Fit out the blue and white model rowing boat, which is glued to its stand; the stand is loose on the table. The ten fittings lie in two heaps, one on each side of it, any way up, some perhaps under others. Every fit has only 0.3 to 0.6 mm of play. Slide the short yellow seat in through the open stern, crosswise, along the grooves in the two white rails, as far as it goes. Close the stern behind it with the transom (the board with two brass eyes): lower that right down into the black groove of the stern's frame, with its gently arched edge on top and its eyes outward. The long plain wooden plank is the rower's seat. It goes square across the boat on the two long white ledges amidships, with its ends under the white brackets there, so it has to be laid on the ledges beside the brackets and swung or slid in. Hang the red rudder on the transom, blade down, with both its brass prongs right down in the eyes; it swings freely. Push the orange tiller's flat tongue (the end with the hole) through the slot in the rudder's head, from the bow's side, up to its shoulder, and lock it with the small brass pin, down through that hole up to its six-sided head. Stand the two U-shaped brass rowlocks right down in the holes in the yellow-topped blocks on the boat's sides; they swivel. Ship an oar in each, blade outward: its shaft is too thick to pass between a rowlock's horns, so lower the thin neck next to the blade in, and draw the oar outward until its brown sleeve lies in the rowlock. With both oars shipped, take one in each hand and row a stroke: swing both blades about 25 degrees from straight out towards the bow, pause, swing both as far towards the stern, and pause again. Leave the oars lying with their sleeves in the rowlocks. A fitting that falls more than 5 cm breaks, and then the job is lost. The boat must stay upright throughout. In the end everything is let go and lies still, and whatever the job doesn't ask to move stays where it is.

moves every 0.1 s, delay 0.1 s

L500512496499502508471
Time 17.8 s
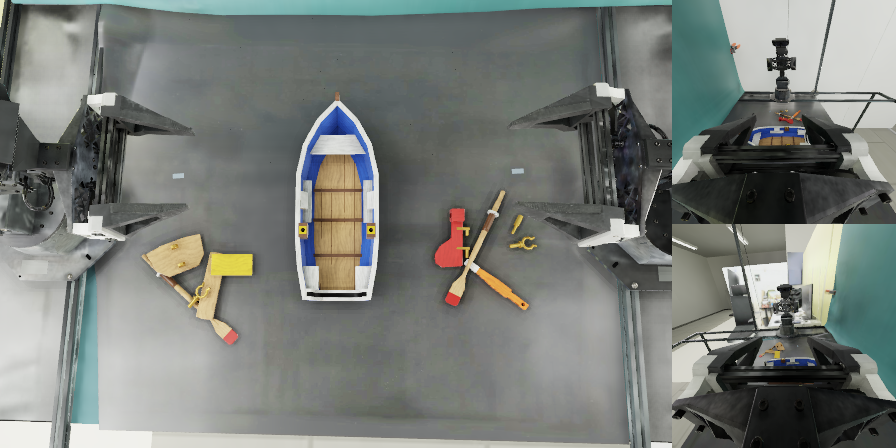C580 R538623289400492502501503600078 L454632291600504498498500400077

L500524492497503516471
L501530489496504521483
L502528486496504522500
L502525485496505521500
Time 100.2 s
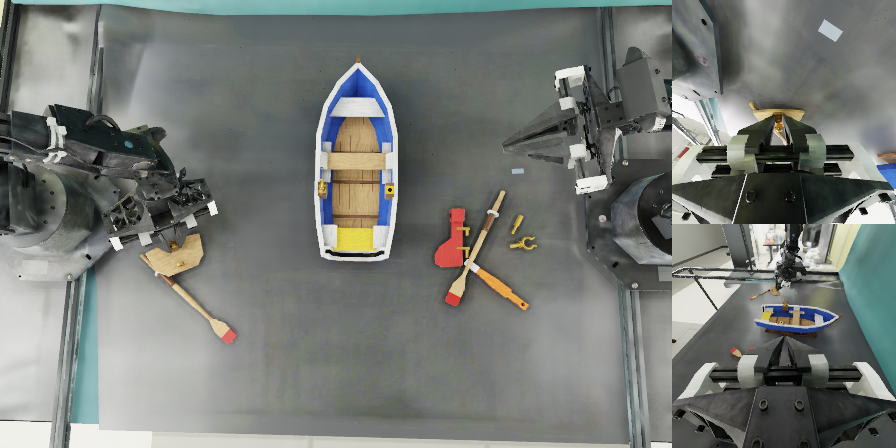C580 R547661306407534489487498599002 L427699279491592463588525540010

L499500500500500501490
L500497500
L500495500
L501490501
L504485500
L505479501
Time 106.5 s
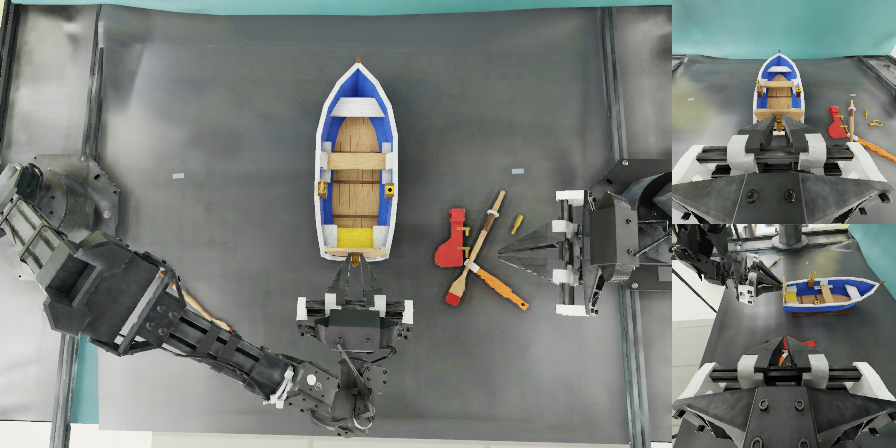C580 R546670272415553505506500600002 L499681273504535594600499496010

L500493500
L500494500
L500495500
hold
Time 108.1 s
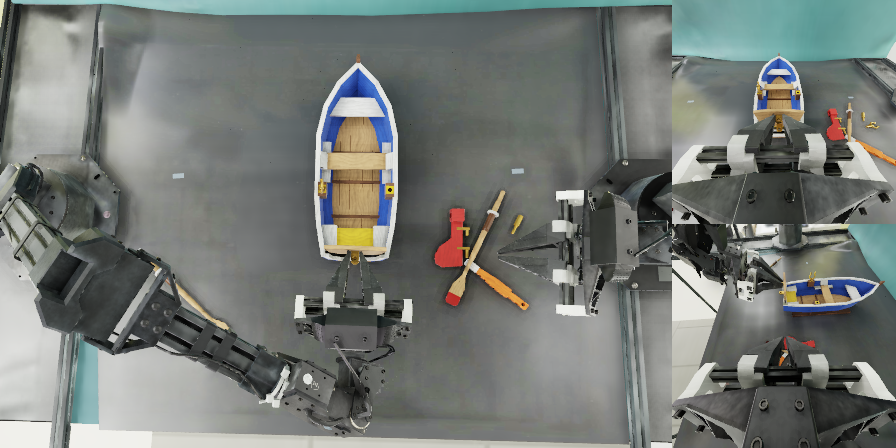C580 R546670272415553505506500600002 L499679273505535594600498495010

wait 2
L500503500
L500505500
L500505500
L499504500
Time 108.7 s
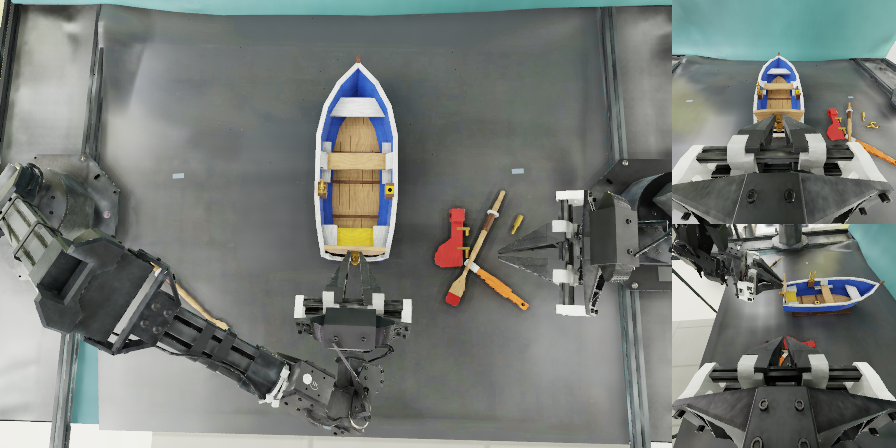C580 R546670272415553505506500600002 L499679273505535594600498495010

L500504500
L500504500
L500503500
L500503500
L500503500
L499503500
L500504500
L500504500
L499504500
L499504500
L500504500
L500503500
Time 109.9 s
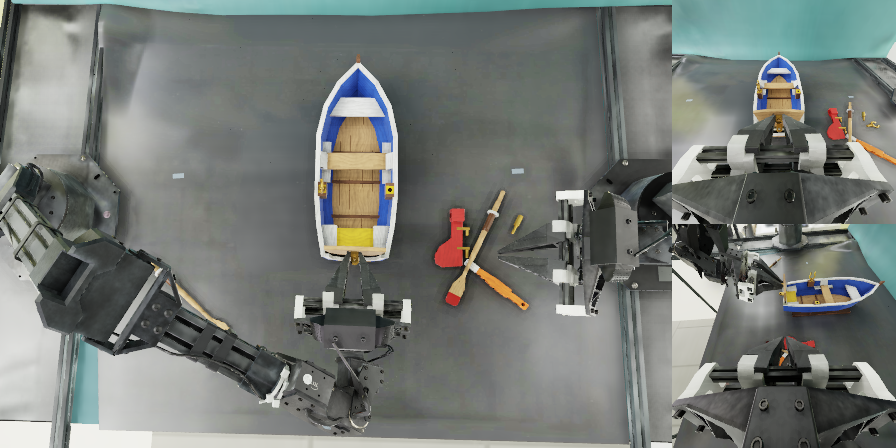C580 R546670272415553505506500600002 L499680273505535594600498495010

L500503500
hold
hold
L500501500
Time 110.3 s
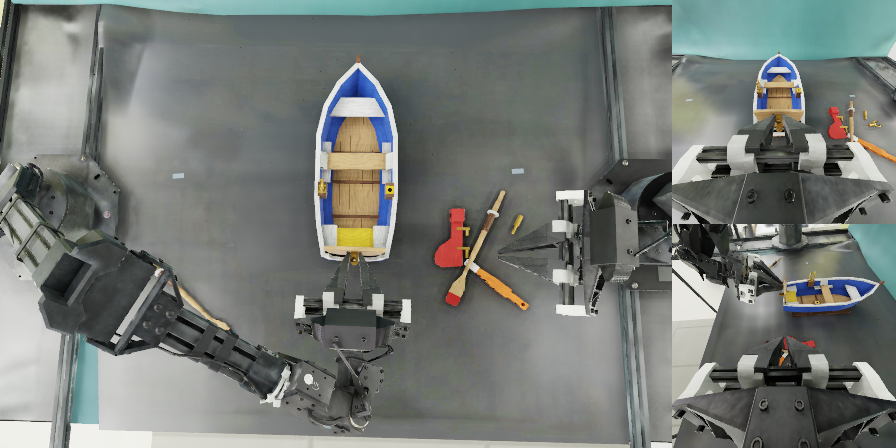C580 R546670272415553505506500600002 L498681273505535594600498495010

hold
L500502500
hold
hold
L500502500
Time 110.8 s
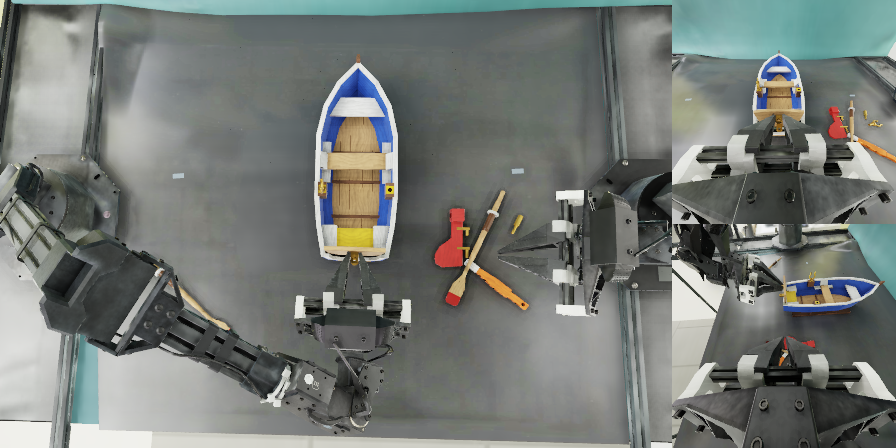C580 R546670272415553505506500600002 L499681273505535594600498495010

L500502500
L500504501
L500506500
L500508500
L500510501
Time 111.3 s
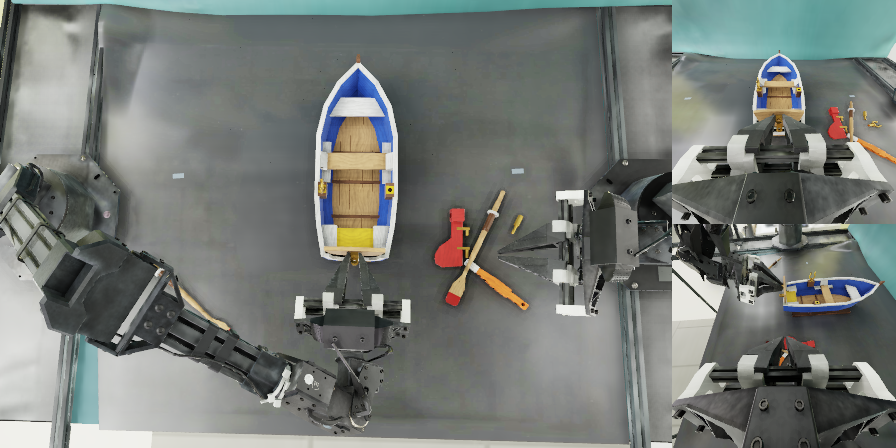C580 R546670272415553505506500600002 L498681273505534594600497496010

L500512501
L500500500500500500490
hold
hold
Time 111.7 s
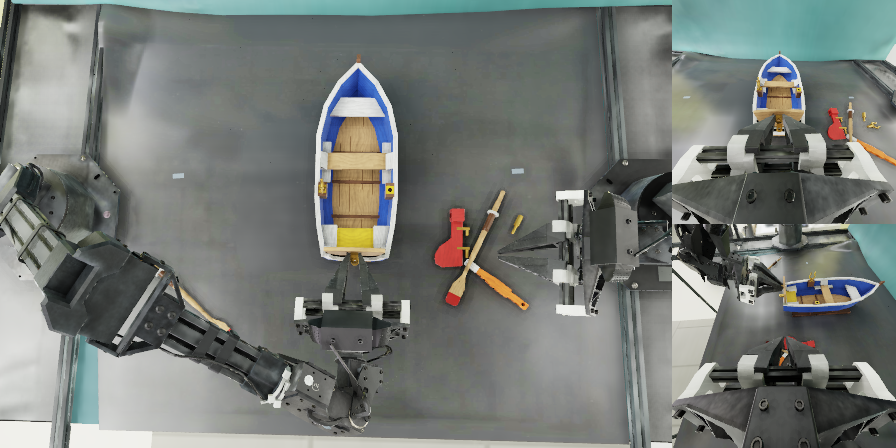C580 R546670272415553505506500600002 L498681273505534594600496496010

hold
L502500501499500503490
L502499502498499505490
L502500502498499504490
L501501502
hold
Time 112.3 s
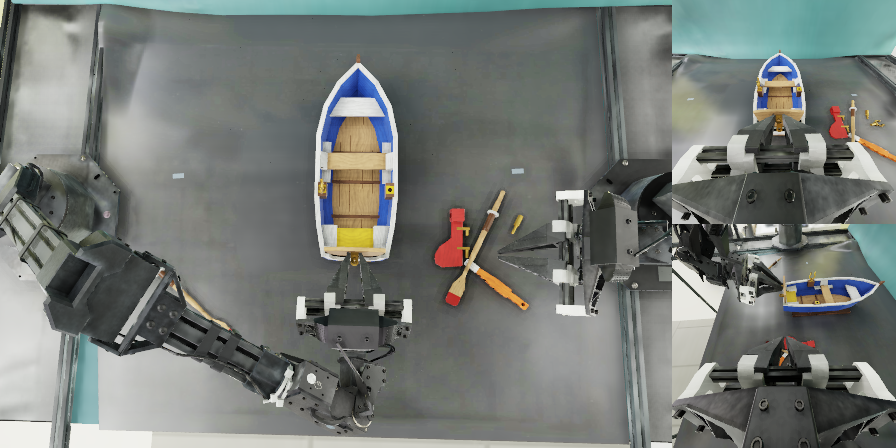C580 R546670272415553505506500600002 L499681273504535594600500496010

L501501502
L501501502
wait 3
L501501501
L501502501
L501502502
L501502501
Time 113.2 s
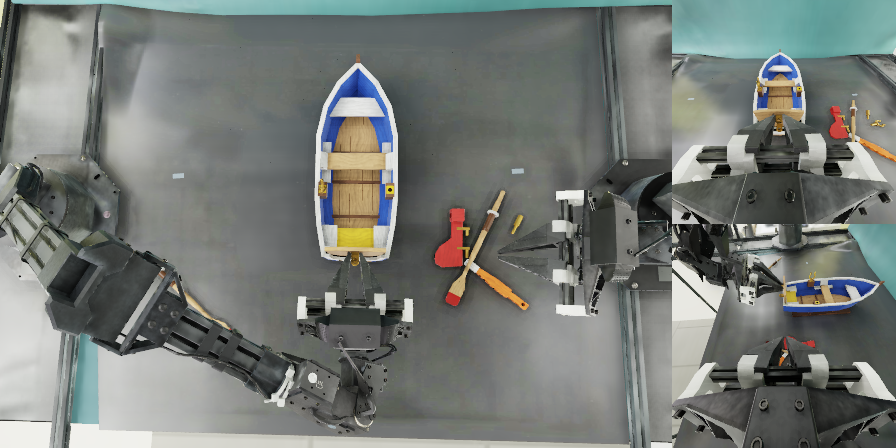C580 R546670272415553505506500600002 L499681273503536593600500497010

L501503501
L501503501
L501502501
L501503501
L501503501
L501504501
L501506501
L501507501
L501509501
L501510501
L500507501
L500506500
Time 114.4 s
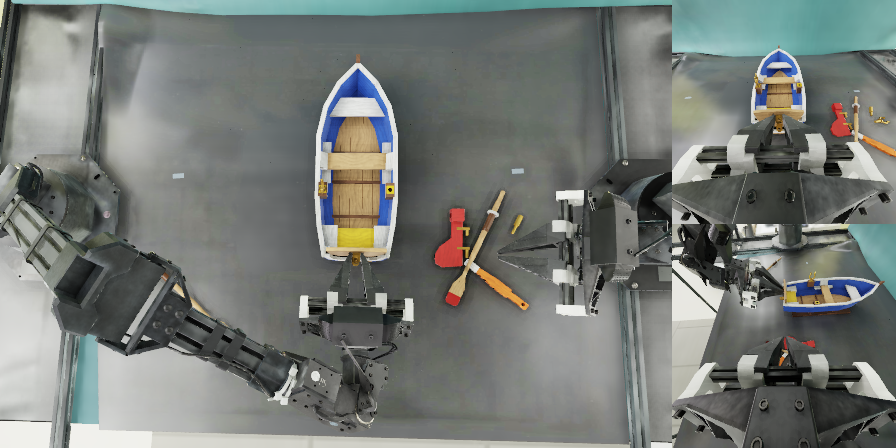C580 R546670272415553505506500600002 L499684273503536593600501496010

L499506500
L499506500
L499505501
L499506501
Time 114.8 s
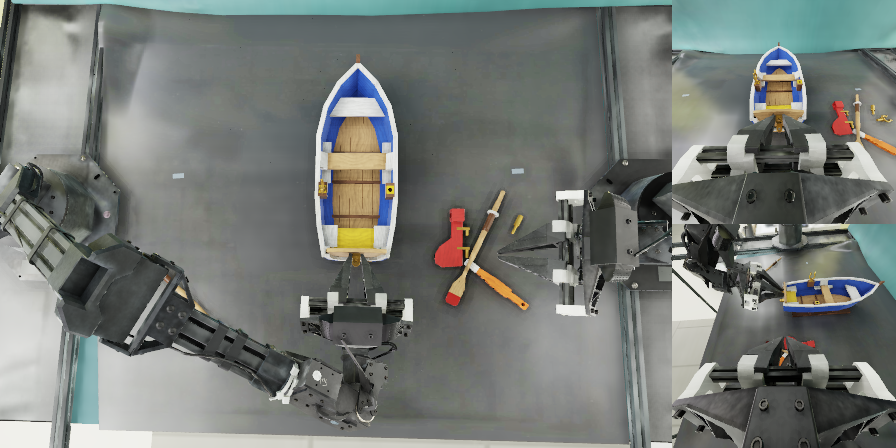C580 R546670272415553505506500600002 L499686273503536593600501496010

L499507501
L499509501
L499508500
L499507500
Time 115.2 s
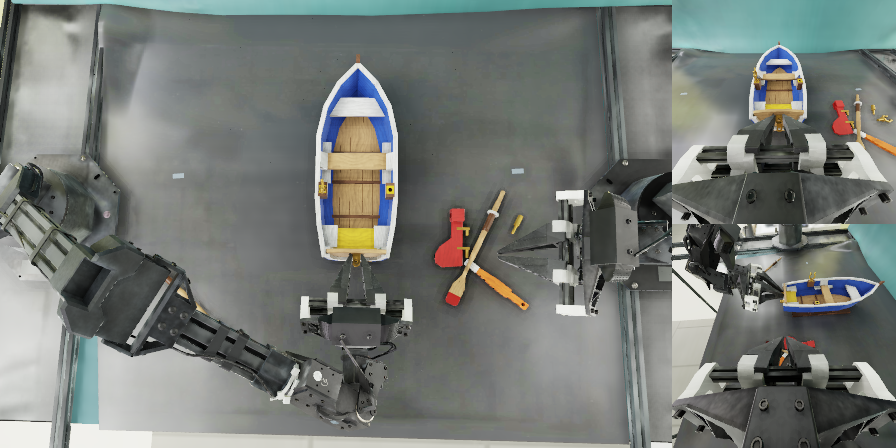C580 R546670272415553505506500600002 L499688273503536593600500496010

L499502501
hold
hold
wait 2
R498501502493502501532 L500500501501499500514
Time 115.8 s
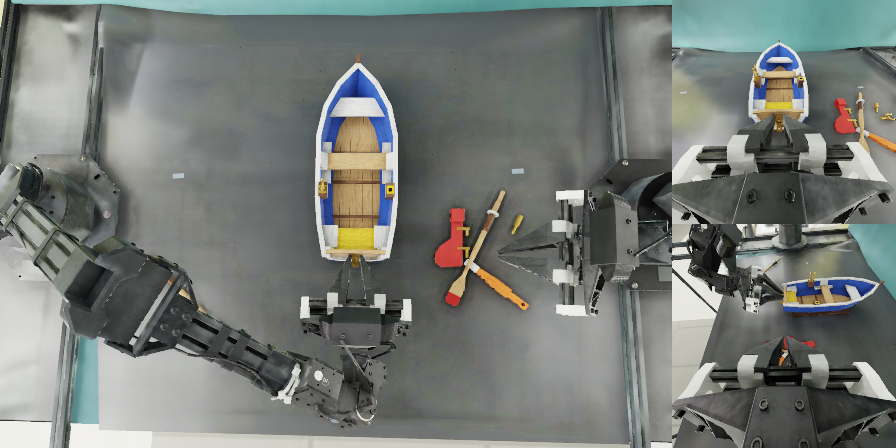C580 R546670272415553505506500600002 L499689273503536593600501497010

R496503505485504503532 L500500501501499500513
R496506510481506502520 L500498499500500500510
R497508512481507501500 L500494496
R498508511481507499500 L500488492
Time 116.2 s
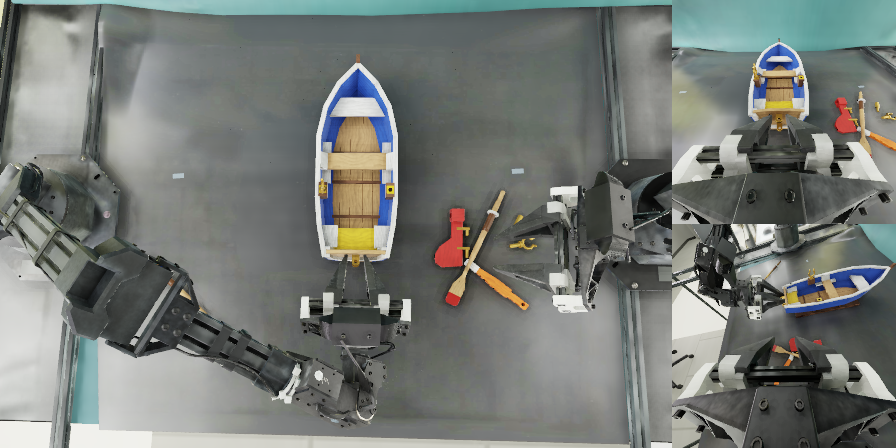C580 R545670273414551500512520597034 L499690273503536593600501496022

R498509510481507498500 L500483487
R498509511481507497500 L497478485500503502500
R498510511482508496500 L494475482501507505500
R499511511483508494500 L489475485500513508500
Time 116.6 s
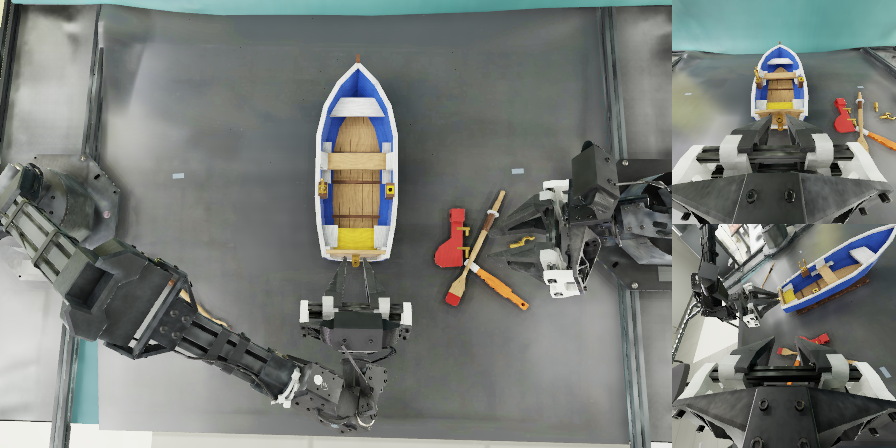C580 R543672276414551495521544587034 L498687271503535594600504496022

R500512510483508492500 L485475490500517510500
R499511510483508491500 L484478495499519510500
R497508509483509491500 L483480498499520510500
R495506509483509491500 L482482498498521510500
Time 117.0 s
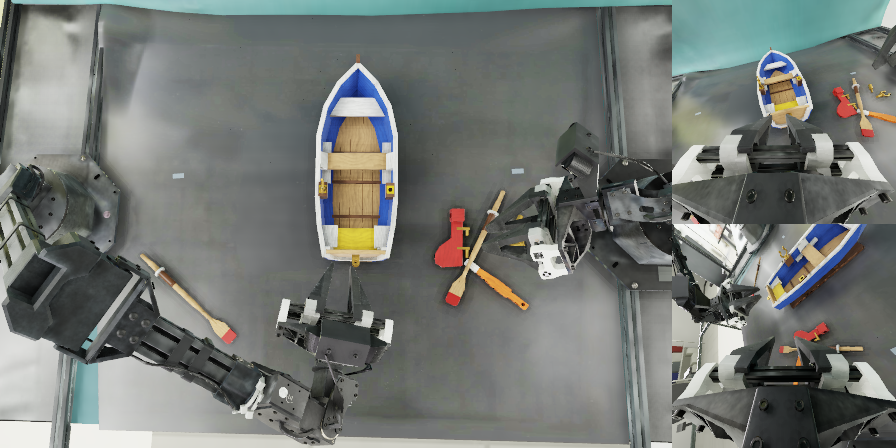C580 R543676279419558492535559573034 L493682269515536592596517477022

R495505508483510490500 L481483498497521509500
R495504509484510488500 L481483498496521508500
R496504509486508487500 L480484498496521508500
R496506509489507486500 L480485499496522508500
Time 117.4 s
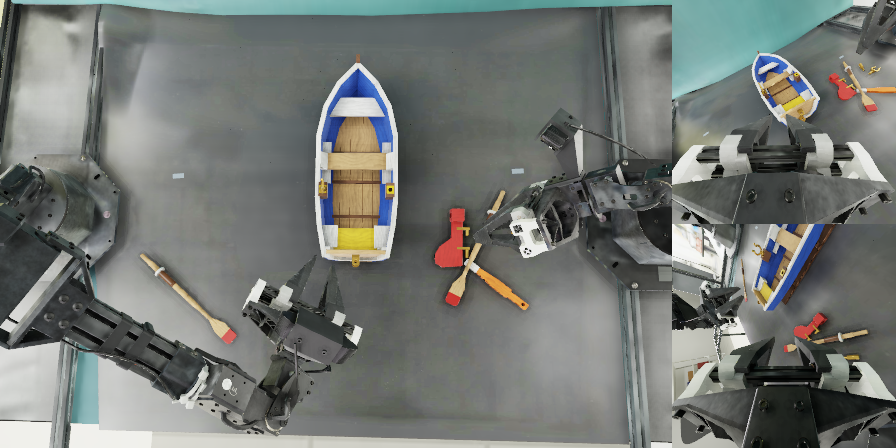C580 R542678282426566488552568551034 L487678270532543584585527454022

R496505510488508486500 L480486499495522507500
R496505509489508485500 L479487499494522506500
R496504509489508485500 L479487499494522505500
R496504509490508484500 L477488499494522504500
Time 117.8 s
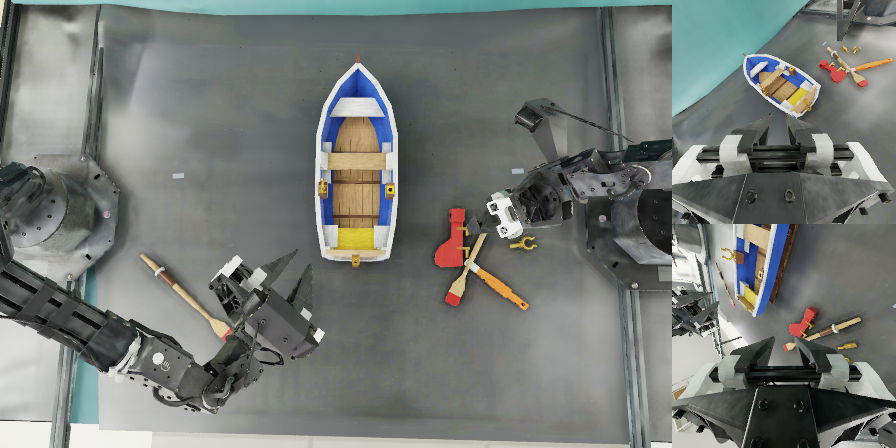C580 R542681284438577484570563534034 L479674271547552571568530433022

R496504509491508484500 L477489499493522503500
R496504509493508483500 L477489499493522502500
R496504508493508482500 L477490500493522502500
R496504509495508481500 L476490500492522500500
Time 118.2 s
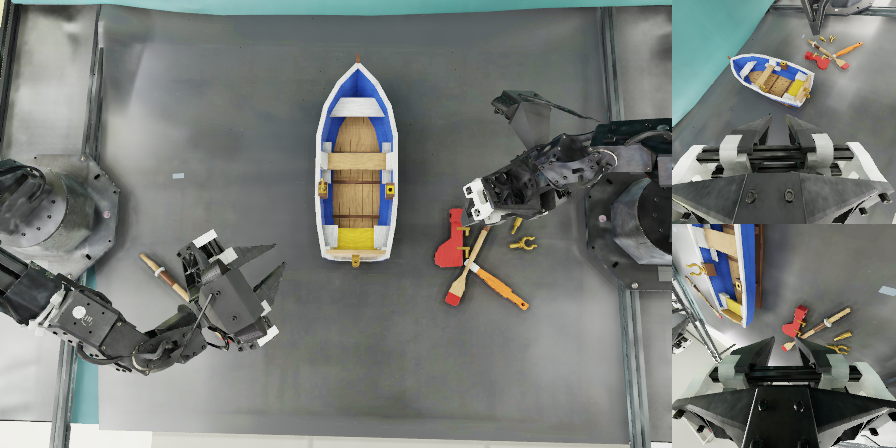C580 R541684287455587480585548519034 L471670272560560552548525416022

R497505509496508481500 L476491501492522499500
R497505509499508481500 L476491501492521497500
R497505509500508481500 L476492503493520496500
R497504508502507483500 L477492504493518495500
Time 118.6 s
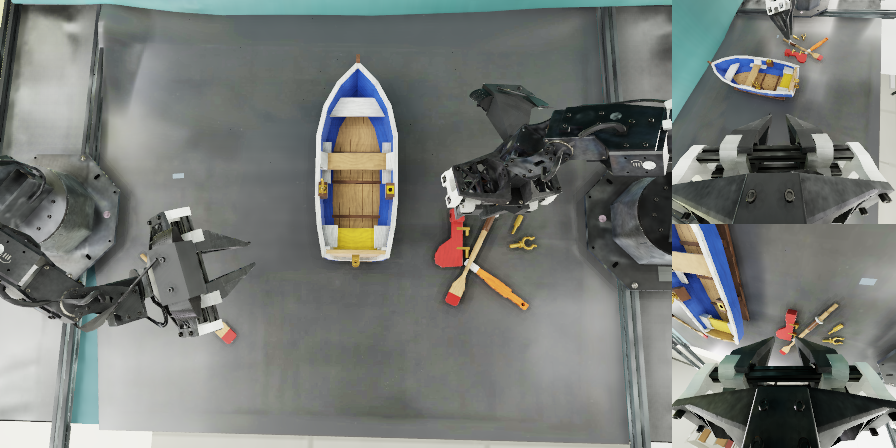C580 R540686290476595480596526507034 L463666272573563527524513404022

R497503505502505485500 L480494503495516495500
R498503503502504488500 L484496503496513496500
R498500502502502493500 L491500502499508498500
R498502501501501496500 L493501502499506498500
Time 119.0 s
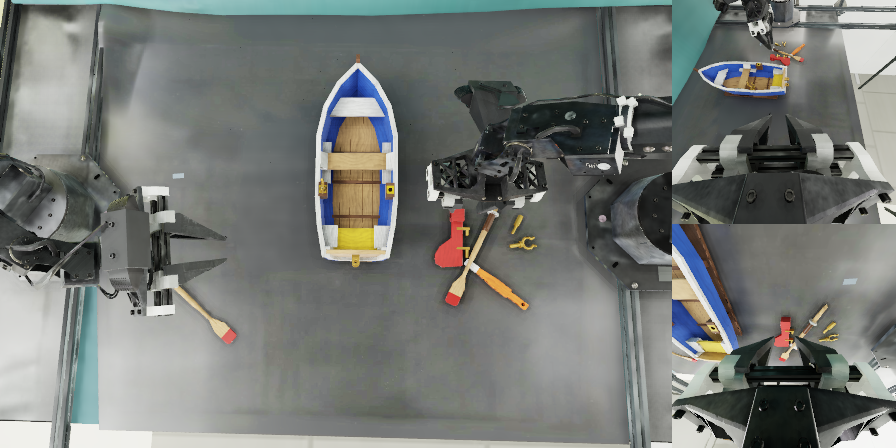C580 R540689292493598484600507500034 L456663273580560508507503400022

R498503500501501498500 L493502501500505499500
R499504499501502498500 L493501501500505498500
R498504499 L494502501500505498500
R498504499501501499500 L494502501500506498500
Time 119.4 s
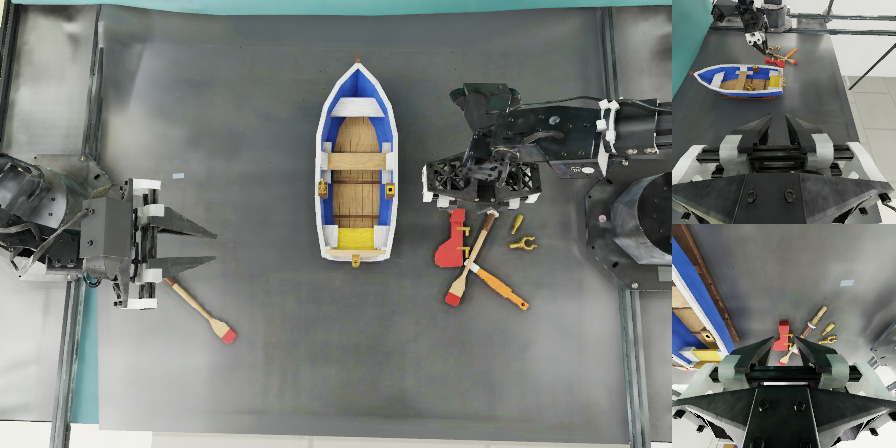C580 R540691292498599485600502499034 L453661273583556501501500400022

R498504500501501499500 L494502501500505499500
R498502500501501499500 L495502501500504499500
R497499499 L498504501
R498497499 L500505500
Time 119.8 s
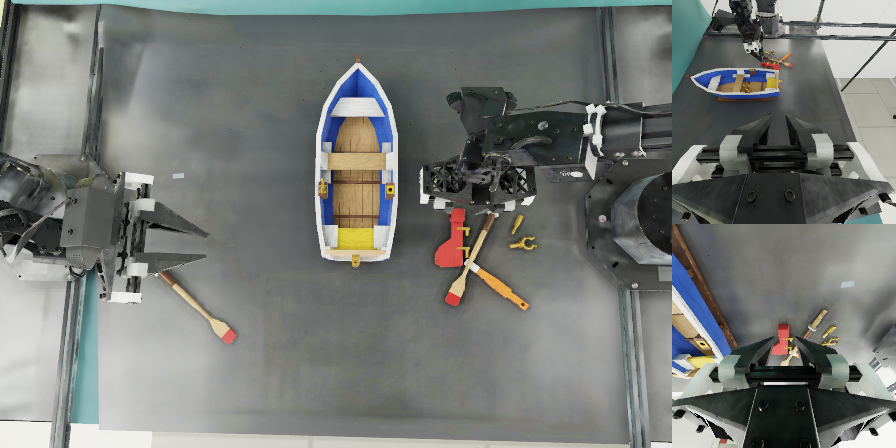C580 R540694293501599486600499498034 L450660274585553495496498400022

R498496499 L501506500502501502500
R498496499 L501506500502501502500
R499496499 L502506500502500503500
R499496499 L502507500502500503500
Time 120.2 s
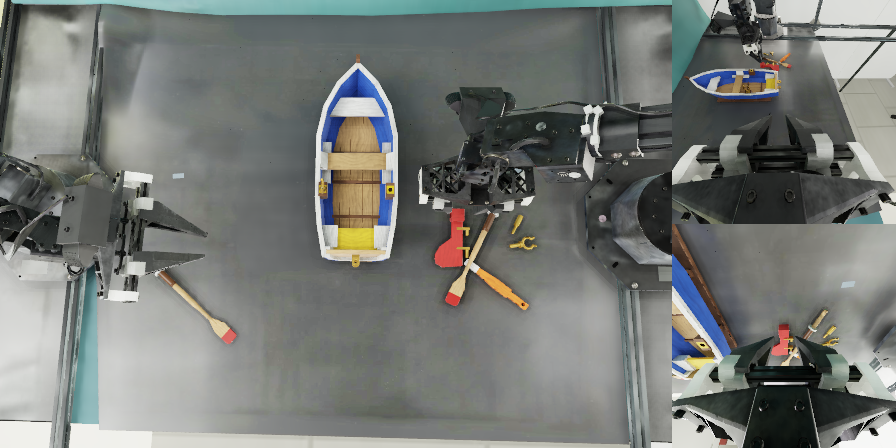C580 R540694293501599487600499498034 L450660274585552494495498400022

R499496499 L502504499
R499497499
R499498499
L501498499
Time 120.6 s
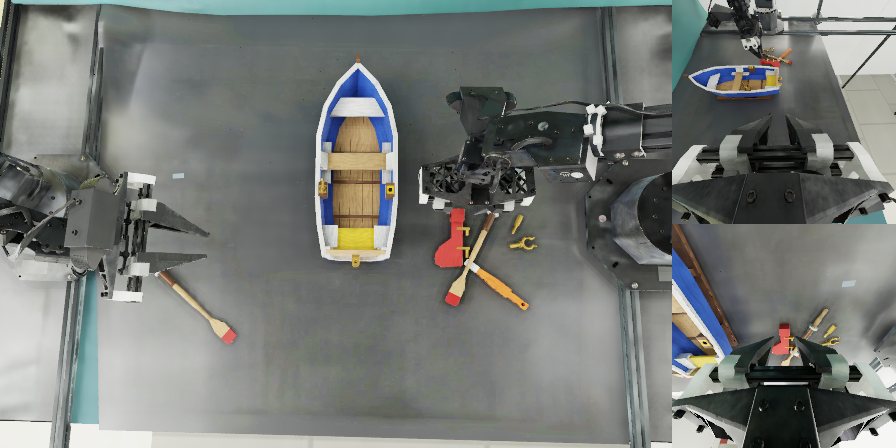C580 R540693293500599487600500498034 L450662274584555495495499400022

L501498499
hold
L501498500
hold
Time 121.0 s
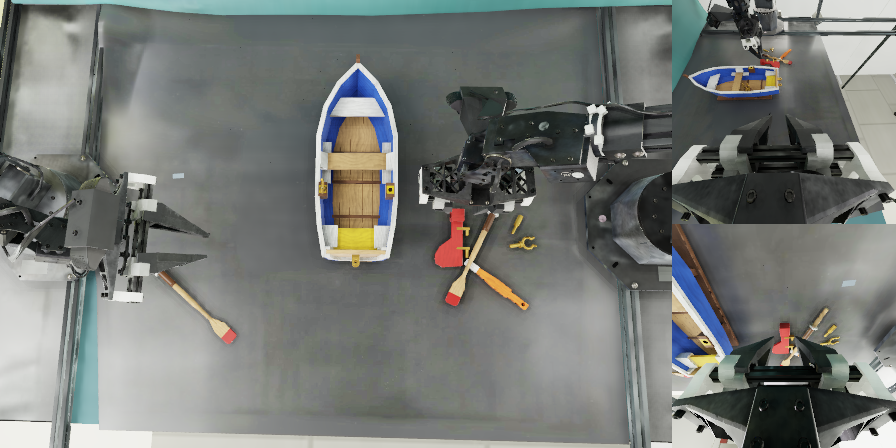C580 R539693292500599487600500497034 L450662274584554495495499400022

hold
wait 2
R500503500
R500506500
R501508500
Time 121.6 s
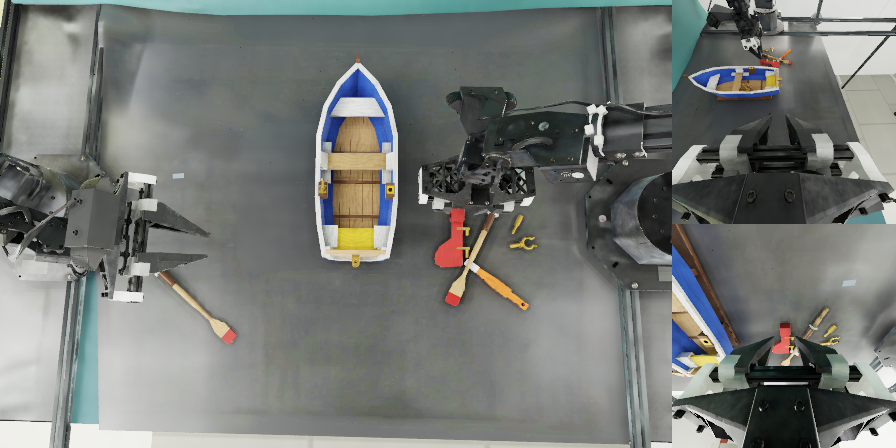C580 R539693292499599487600501497034 L451662274584554495495499400022

R502510499
R503513499
R505514498
R506514498
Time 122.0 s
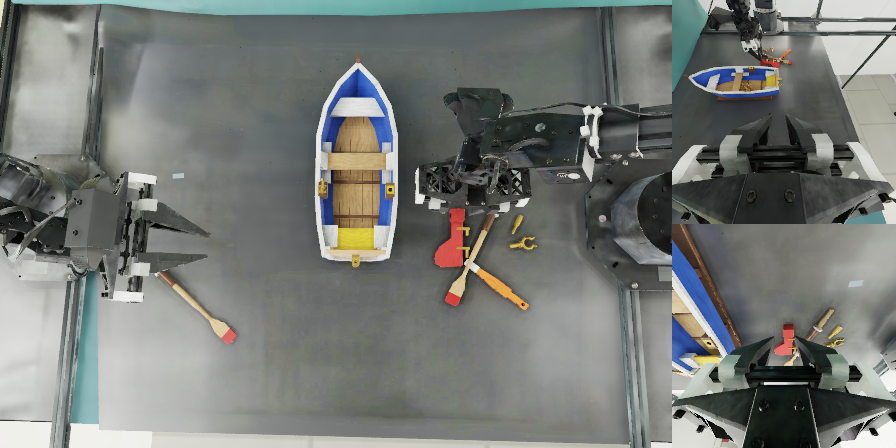C580 R538694293497599487600502497034 L451662274584554495495499400022

R507515498
R507514498
R507514498
R506514498
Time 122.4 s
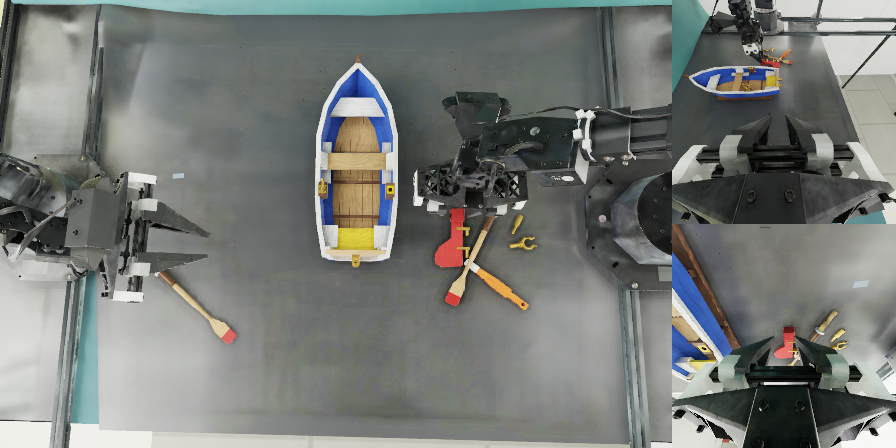C580 R538697292497599487600502496034 L451662274584554495495499400022

R507514498
R507513498
R507512499
R507511499
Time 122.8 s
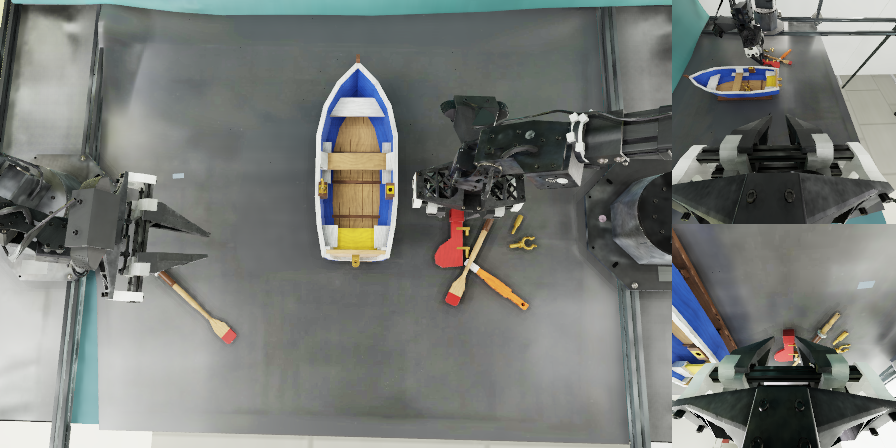C580 R538699292497599487600502497034 L451662274584554495495499400022

R508511498
R508510498
R507510498
R507510499
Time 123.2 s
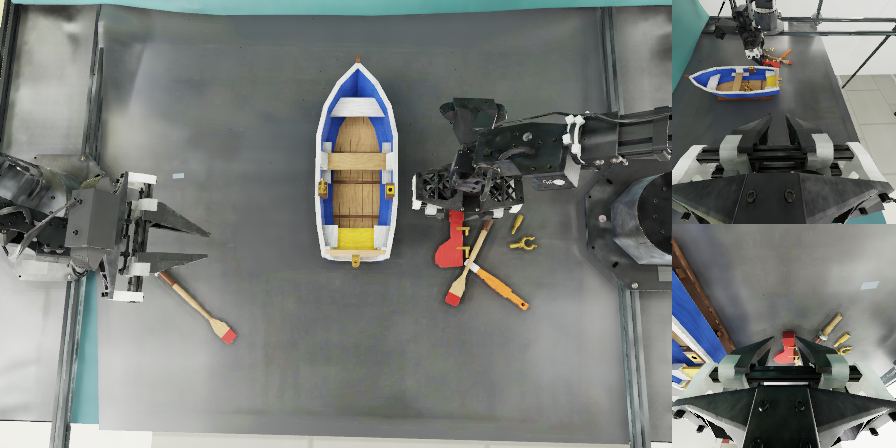C580 R538701292497599487600502497034 L451662274584554495495499400022

R507509499
R508509498
R508509498
R507508499
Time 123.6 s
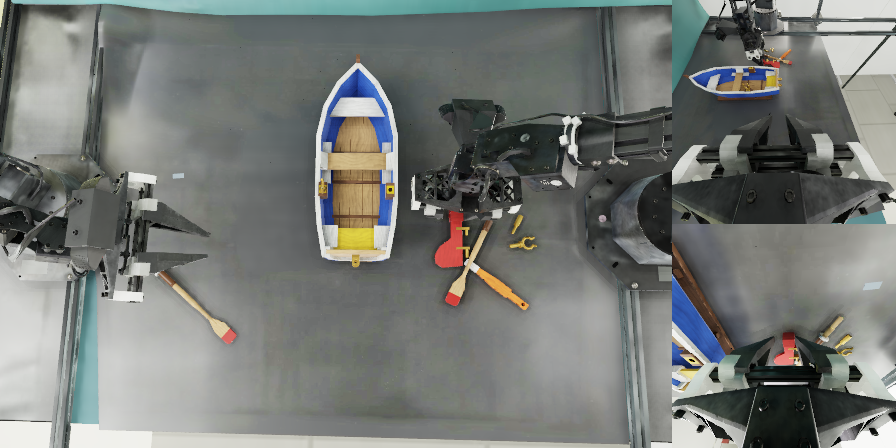C580 R537702292497599487600502497034 L451662274584554495495499400022

R508508499
R508508499
R508509499
R507508499
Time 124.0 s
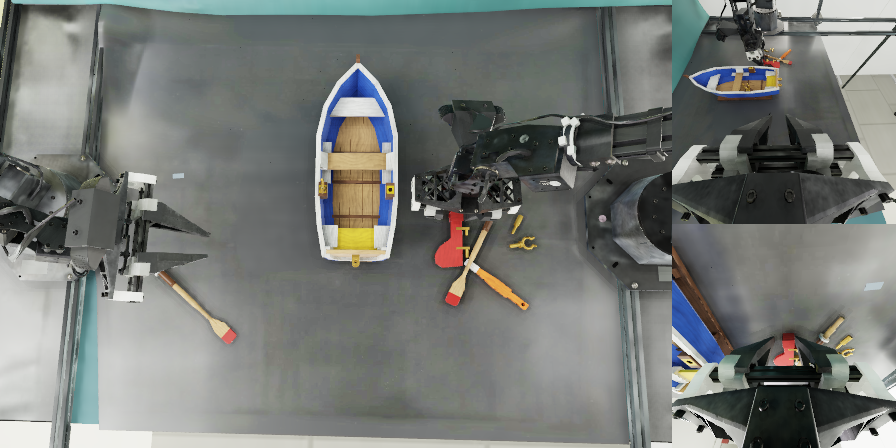C580 R537702292497599487600502497034 L451662274584554495495499400022

R508509499
R508508499
R500500500500500500500
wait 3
R500500500500500500465
R501501500500500500465
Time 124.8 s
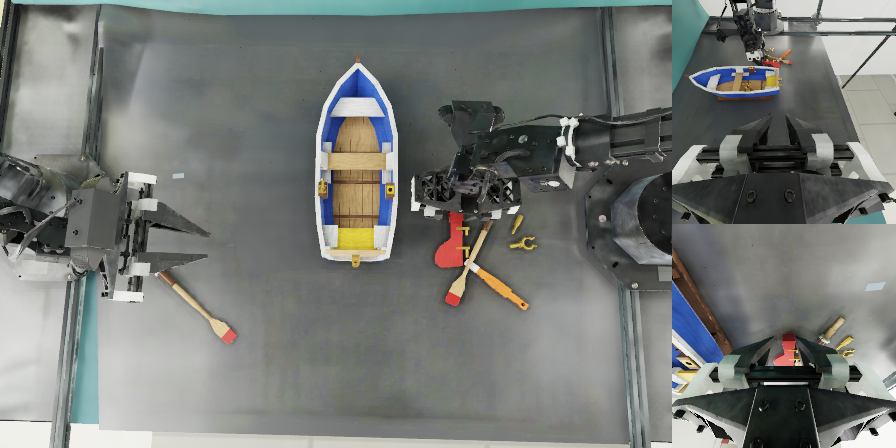C580 R537703292497599487600502497028 L451662274584554495495499400022

R500500500500500500479
R501501500500500500480
R500500500500500500480
R501501500500500500480
R501498500
R501496500
R501490500
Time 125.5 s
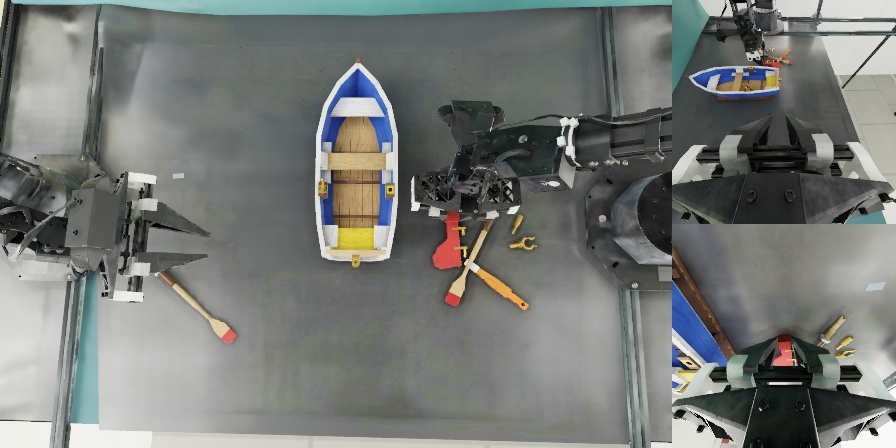C580 R537702292497599487600502497020 L451662274584554495495499400022

R500486500
R499481501
R499478501
R498483501
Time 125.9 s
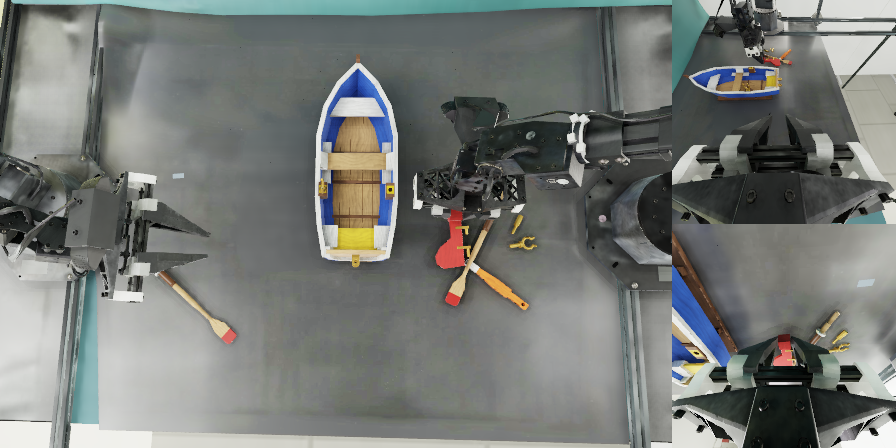C580 R538698292498599487600502497020 L451662274584554495495499400022

R498491501
R498496501
R498498501
R498498501
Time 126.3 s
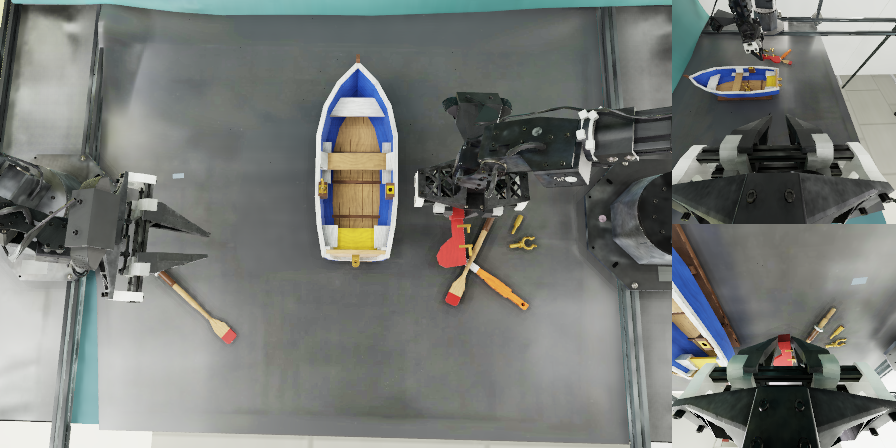C580 R538695292497599487600502497020 L451662274584554495495499400022

R498498501
R498498501
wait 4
R498490498500497503490
R495480496501495507490
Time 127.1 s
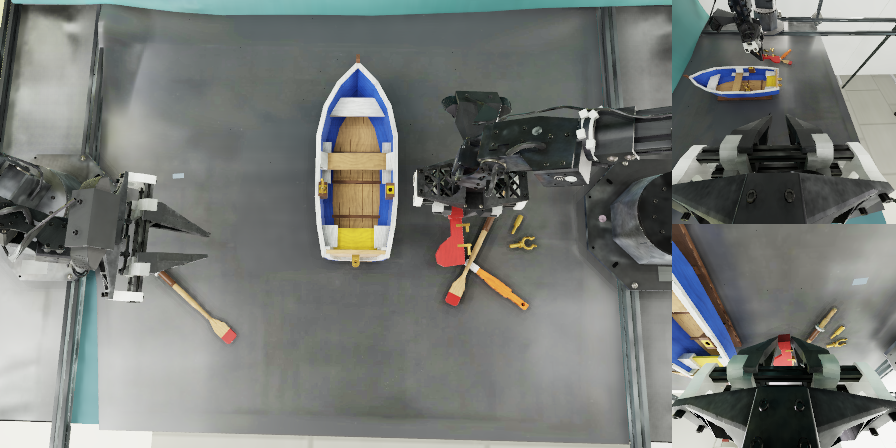C580 R537694292497599487600503497020 L451662274584554495495499400022

R491481493502491512490
R488486490502488516490
R489493488503486517490
R490496488503486516490
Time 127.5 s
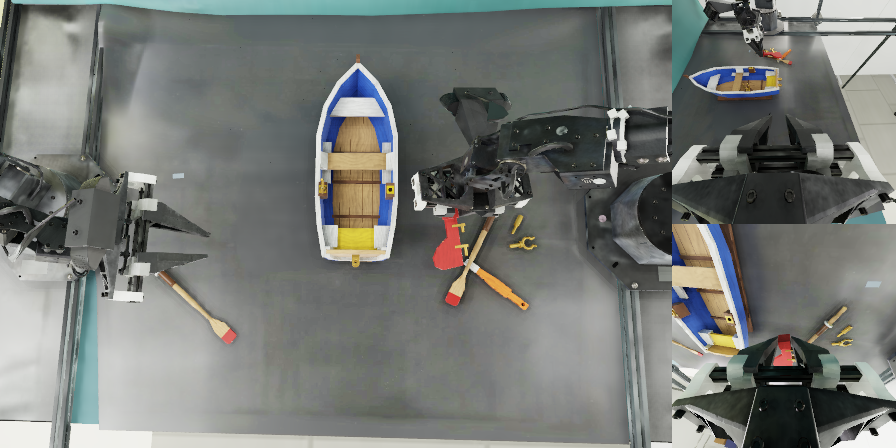C580 R533688290483598488598518508020 L451662274584554495495499400022

R490497487504486516490
R490498487505486516490
R490498486506486516490
R489498487506487516490
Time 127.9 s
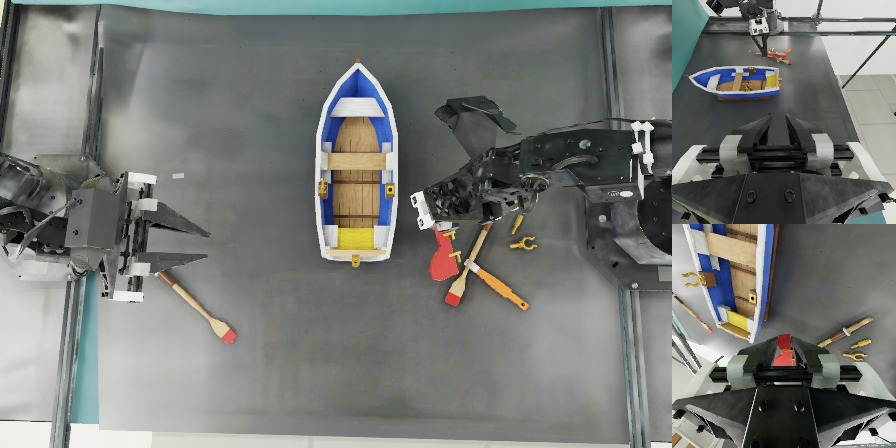C580 R528685286464593489589537526020 L451662274584554495495499400022

R489499487507487516490
R489498487507487516490
R489498487508487516490
R488498488509488515490
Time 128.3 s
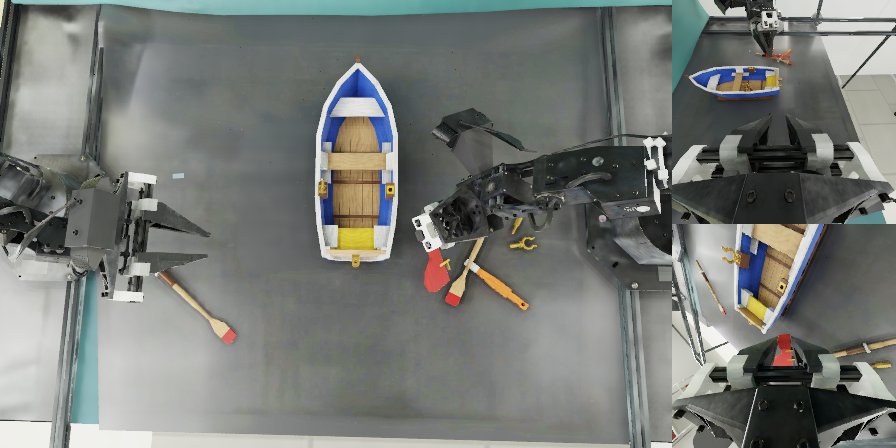C580 R523683281448585489574551544020 L451662274584554495495499400022

R487499488511488515490
R488499487511488515490
R488501487512488514490
R488502488512489514490
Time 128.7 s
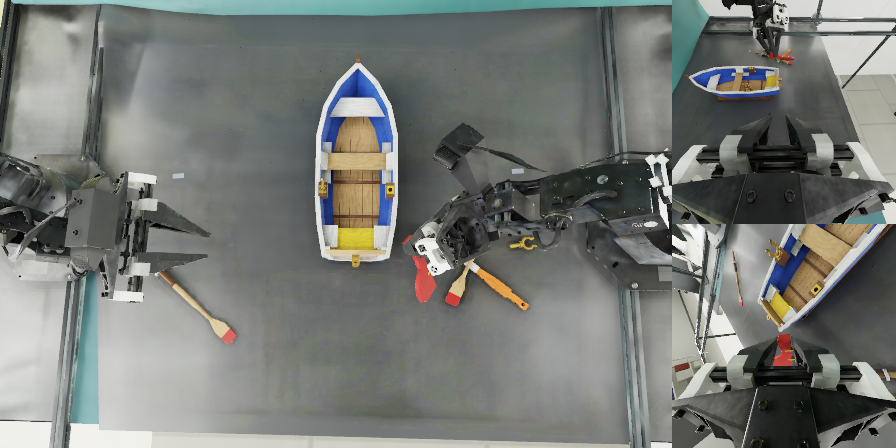C580 R517680277433574490554558561020 L451662274584554495495499400022

R488503488513490514490
R488502488515489514490
R488502488516490514490
R488502488516491513490
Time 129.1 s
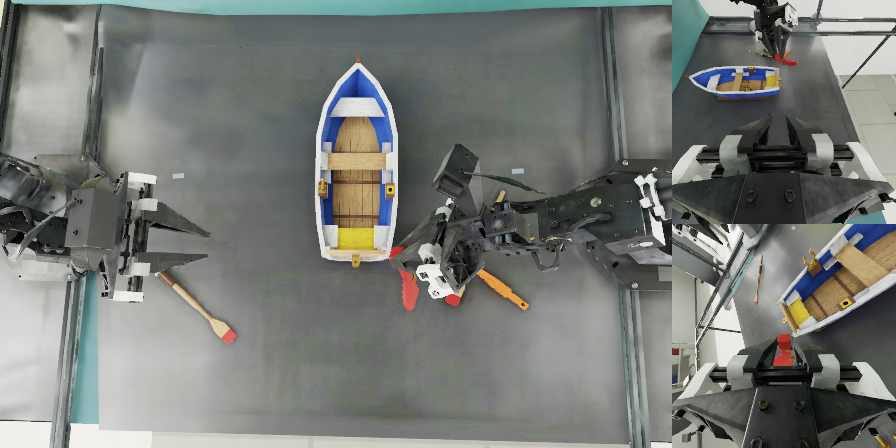C580 R512678272422562491535555576020 L451662274584554495495499400022

R488502489516493513490
R488502489517494513490
R488502490517495513490
R487501490517495513490
